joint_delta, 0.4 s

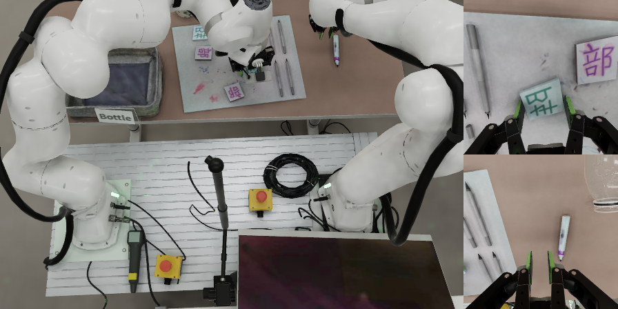R joints 37 -12 -28 -138 -7 127 16, 459 -348 89, 0 -1 -100, 0 -100 1, 27. L joints -18 31 -41 -103 24 124 101, 385 -108 14, 0 0 -100, -22 97 0, 62. Camera -265 -25 1155, 30 -1 -95, -4 -100 0

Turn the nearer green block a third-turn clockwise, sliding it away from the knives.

L571421478387463551549499
